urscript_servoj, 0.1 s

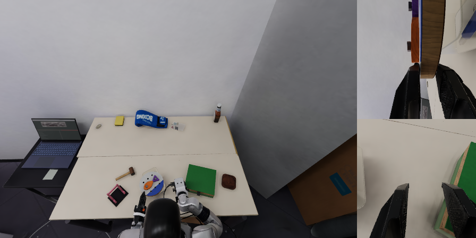R joints -26 -29 33 -38 69 51 -68, 298 -58 84, 85 12 -51, 20 -98 9, 36. L joints 20 41 -44 -31 66 41 24, 230 146 86, 99 -11 -1, -1 1 -100, 16. Camera -62 -44 1023, 69 -2 -73, -3 -100 0
servoj([-0.4503, -0.5055, 0.5802, -0.6576, 1.1960, 0.8881, -1.1879]) # right
rq_move(144) # right
servoj([0.3411, 0.7211, -0.7652, -0.5442, 1.1557, 0.7097, 0.4194]) # left
rq_move(205) # left

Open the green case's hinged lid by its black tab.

servoj([-0.3075, -0.5598, 0.5906, -0.7467, 1.0376, 0.7605, -1.1528]) # right
rq_move(129) # right
servoj([0.3261, 0.6819, -0.8086, -0.4840, 1.1688, 0.6939, 0.4477]) # left
rq_move(255) # left
